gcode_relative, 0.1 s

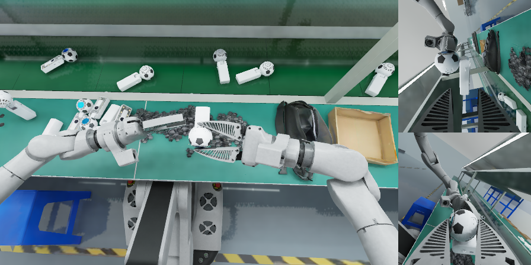R 435 -167 260, 22 96 -17, 85 -11 51, 63. L 498 -98 228, 24 -97 8, 25 -1 -97, 56. Camera 237 -184 766, 39 4 -92, 4 -100 -3

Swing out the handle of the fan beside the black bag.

T1 G91 G1 X0.0 Y0.0 Z0.0 A0.0 B0.0 C0.0 S21.9
T2 G91 G1 X2.3 Y-7.4 Z1.5 A-0.1 B-0.1 C-0.2 S55.7
